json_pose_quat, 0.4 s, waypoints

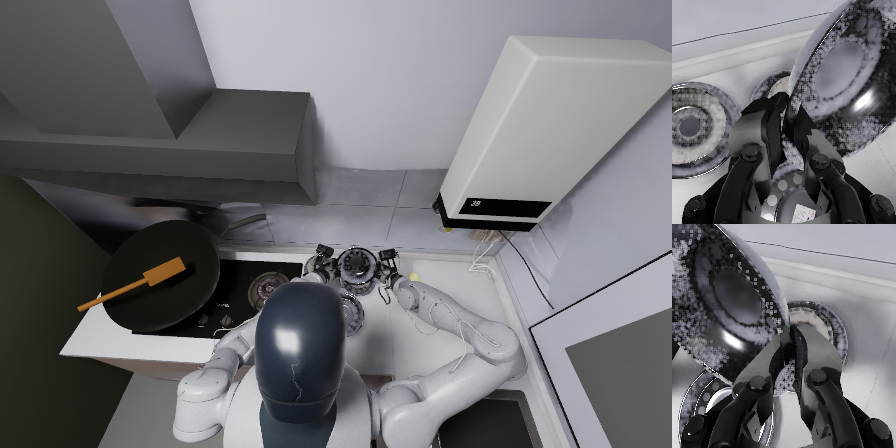R 536 -225 221, 74 49 -46, 42 -87 -25, 4. L 534 -69 217, 74 -50 -46, -42 -87 27, 4. Camera -49 -66 1205, 64 2 -77, 5 -100 2
{"right": {"position": [0.536, -0.225, 0.221], "rotation": [0.218, -0.844, -0.127, -0.473], "gripper": 0.004}, "left": {"position": [0.534, -0.069, 0.217], "rotation": [0.225, 0.844, -0.122, 0.471], "gripper": 0.004}}

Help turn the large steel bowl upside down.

{"right": {"position": [0.532, -0.226, 0.220], "rotation": [0.194, -0.738, -0.164, -0.625], "gripper": 0.000}, "left": {"position": [0.532, -0.070, 0.217], "rotation": [0.194, 0.737, -0.167, 0.626], "gripper": 0.000}}
